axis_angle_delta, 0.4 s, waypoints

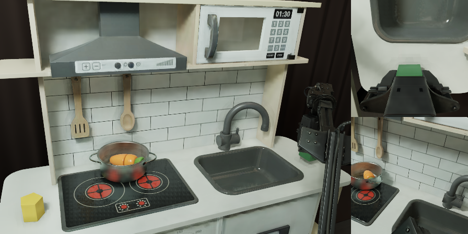R 318 -318 44, 0 0 -100, 100 -5 0, 38. Camera -181 327 416, 83 -41 -38, -43 -90 4

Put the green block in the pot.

position: 3.8 16.5 3.7; rotation: 0.11 -0.39 0.91 18.3; gripper: 3.2
